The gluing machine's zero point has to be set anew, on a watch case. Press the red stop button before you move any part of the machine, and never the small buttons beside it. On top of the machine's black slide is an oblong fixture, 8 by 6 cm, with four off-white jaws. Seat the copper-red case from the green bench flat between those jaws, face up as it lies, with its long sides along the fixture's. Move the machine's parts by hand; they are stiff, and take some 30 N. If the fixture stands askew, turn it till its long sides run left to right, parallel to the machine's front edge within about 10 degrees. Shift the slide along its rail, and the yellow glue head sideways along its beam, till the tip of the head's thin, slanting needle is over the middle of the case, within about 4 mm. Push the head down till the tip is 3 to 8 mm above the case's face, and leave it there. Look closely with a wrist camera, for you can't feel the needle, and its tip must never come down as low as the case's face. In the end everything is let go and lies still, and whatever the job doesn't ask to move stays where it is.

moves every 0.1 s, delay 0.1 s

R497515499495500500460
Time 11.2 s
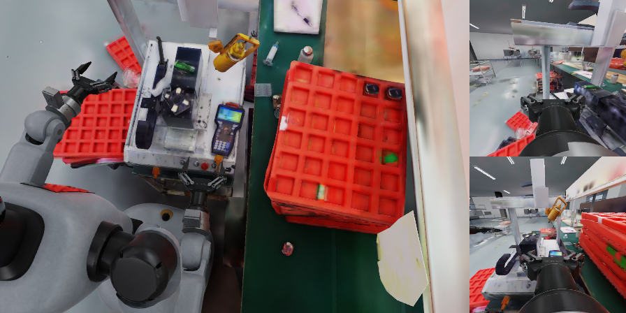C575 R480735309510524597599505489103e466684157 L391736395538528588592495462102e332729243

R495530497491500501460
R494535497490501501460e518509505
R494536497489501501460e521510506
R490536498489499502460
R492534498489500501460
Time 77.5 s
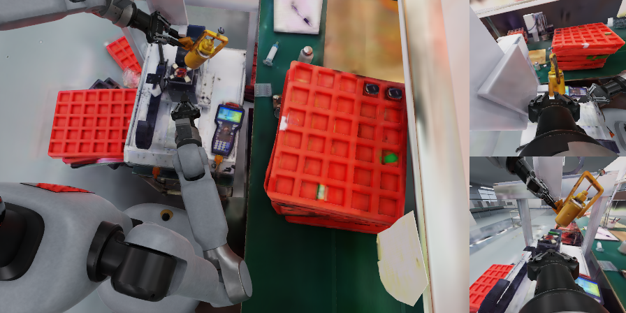C575 R460739367486535593599504513000e498726216 L465708394570571502493510401017e342622344

L475508513501498503490
L475508512501498503490
L475508512501497503490
L475508512501497503490
L476508512501497503490
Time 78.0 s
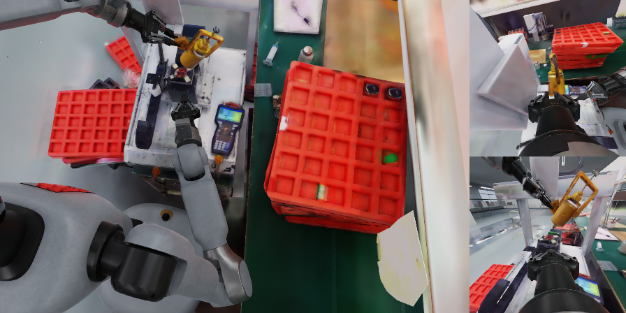C575 R460739367486535593599504513000e498726216 L461708395570571502493510401017e339622344

L477508512501497503490
L478508512501498503490
L481508512501498503490
L482508511501497503490
L486507509501498503490e493505500
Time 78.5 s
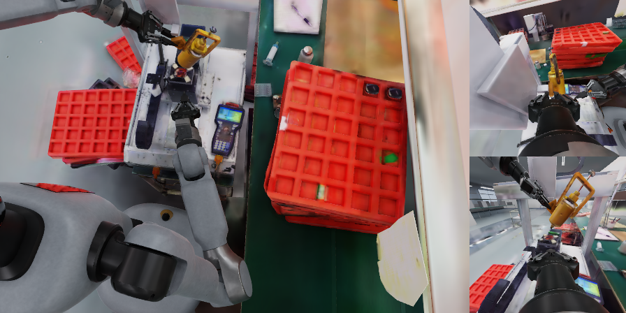C575 R460739367486535593599504513000e498726216 L459708395571571502493510401017e337622343

L488505507501498503490
L491504506500499502490
L491504506
L493503505
L495502503501499501490
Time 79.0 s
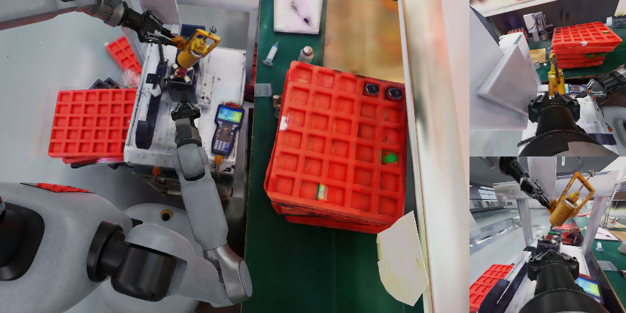C575 R460739367486535593599504513000e498726216 L459708395570571502493510401017e337623344

L497501502500500500490
L497501502
L497501502
L497501502
L497501502
L497501502
L497501502
L497501502
L497501502
L497501502
L497501502
L497501502
L497501502
L497501502
L498504501
L499507499500499502490
L498510498
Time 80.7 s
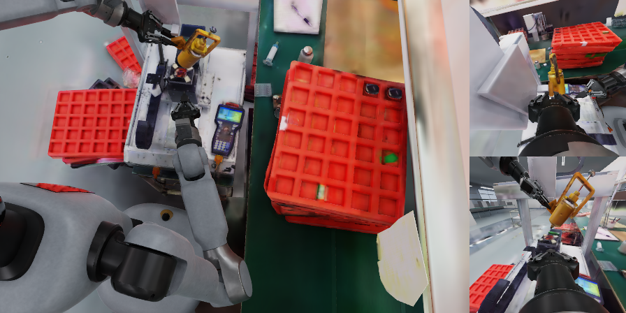C575 R460739367486535593599504513000e498726216 L459708395570571502493510401017e337623344

L497513497499500503490
L496515497499500503490
L495517496499500503490
L494520495499500503490
L493522495499500504490
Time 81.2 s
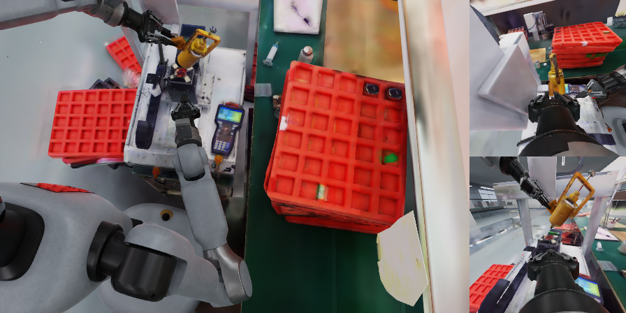C575 R460739367486535593599504513000e498726216 L459708395570572502493509401017e337623344

L493523494498500504490
L492525494498500504490
L492526494498500504490
L493528494498500504490
L493530494498500504490
L492532494498500504490
L492534494499500504490
L493536494499500504490
L493536494498500505490
L492536494498500505490
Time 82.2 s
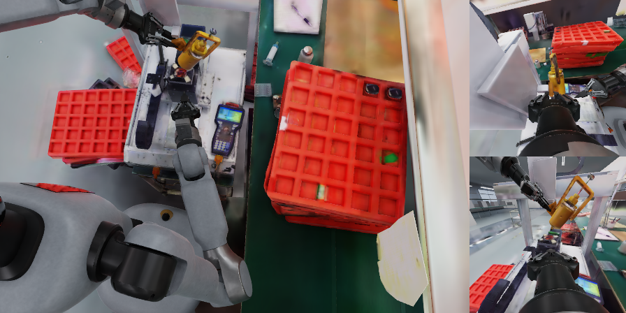C575 R460739367486535593599504513000e498726216 L459711395570571502493509401017e337625344

L492535494499500505490e503515504
L493534494499501504490e502514504
L493530494498500504490
L492527494498500504490
L494523495499500504490
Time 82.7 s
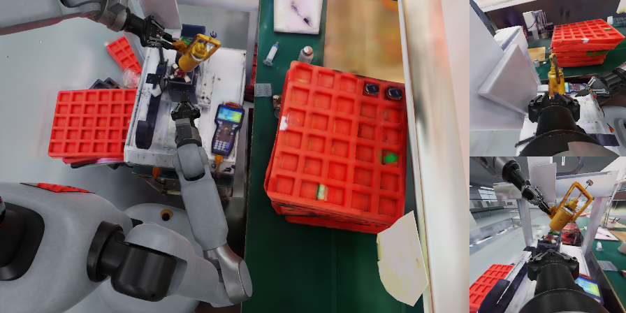C575 R460739367486535593599504513000e498726216 L459713395570571502493509401017e337627345

L495519496499500503490
L496516497
L498512498500500502490
L497513498
L497513498
L497513498
L497513498
L497513498
L497513498
L497513498
L497513498
L497513498
L497513498
L497513498
L497513498
L497513498
L499507499501500501490
L502501501502500500490
